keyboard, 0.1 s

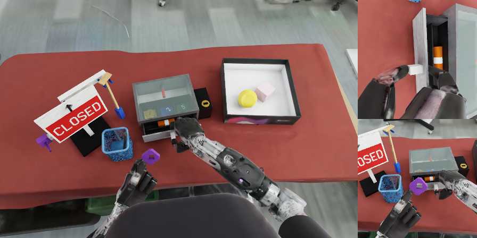R -25 722 314, -38 87 32, -15 -39 91, 31, tips 19 11 142, 21 67 145, 4 36 88, -12 31 84, -31 31 83. L -94 553 169, 30 -76 58, 0 60 80, 2, tips 14 30 138, 12 57 142, 15 37 84, 30 31 80, 47 27 75. Camera 766, -1 89 46, 100 1 0

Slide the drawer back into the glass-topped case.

R> x31 L> x2
